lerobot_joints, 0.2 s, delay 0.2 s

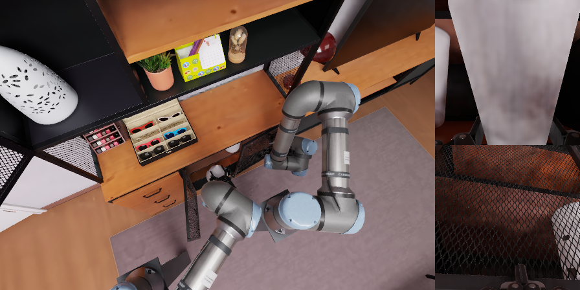R joints -121 -168 -125 57 118 146, 410 -556 -519, 68 14 -72, -21 98 0, 0. L joints -151 -186 -84 55 148 148, 368 -176 -552, 95 3 -31, -4 100 -1, 70. Camera 53 -28 644, 35 -17 -92, -44 -90 0
{"right_j1.pos": -121.1, "right_j2.pos": -167.6, "right_j3.pos": -124.7, "right_j4.pos": 57.5, "right_j5.pos": 118.0, "right_j6.pos": 145.7, "right_grip.pos": 0, "left_j1.pos": -151.1, "left_j2.pos": -186.3, "left_j3.pos": -84.1, "left_j4.pos": 54.6, "left_j5.pos": 148.2, "left_j6.pos": 148.0, "left_grip.pos": 80}

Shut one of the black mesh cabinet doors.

{"right_j1.pos": -120.5, "right_j2.pos": -167.5, "right_j3.pos": -124.1, "right_j4.pos": 57.1, "right_j5.pos": 117.8, "right_j6.pos": 146.3, "right_grip.pos": 1, "left_j1.pos": -151.3, "left_j2.pos": -188.6, "left_j3.pos": -81.1, "left_j4.pos": 52.9, "left_j5.pos": 148.9, "left_j6.pos": 147.3, "left_grip.pos": 34}
